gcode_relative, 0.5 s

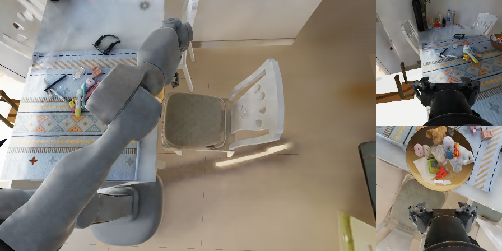R 581 -428 105, 5 22 -97, 91 40 14, 102. L 300 340 133, 78 -22 -59, -28 -96 -1, 102. Camera 151 -565 860, 25 5 -97, 1 -100 -5

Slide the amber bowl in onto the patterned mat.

T1 G91 G1 X31.2 Y13.9 Z-12.9 A-5.6 B2.0 C10.5 S101.8
